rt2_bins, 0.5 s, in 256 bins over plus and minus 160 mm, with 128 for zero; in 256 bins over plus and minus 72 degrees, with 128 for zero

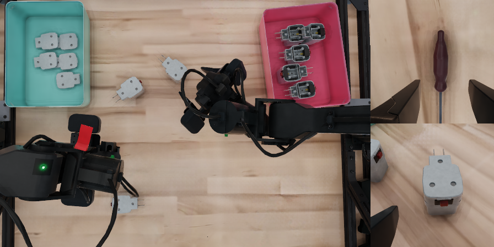R 116 -33 71, 55 61 -57, 74 -67 0, 73. L -53 205 70, 0 0 -100, -100 9 0, 36. Camera -3 3 700, 4 -2 -100, -1 -100 2

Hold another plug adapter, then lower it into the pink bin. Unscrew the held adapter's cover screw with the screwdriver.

0 145 144 103 127 127 133 40 129 131 94 128 128 128 142
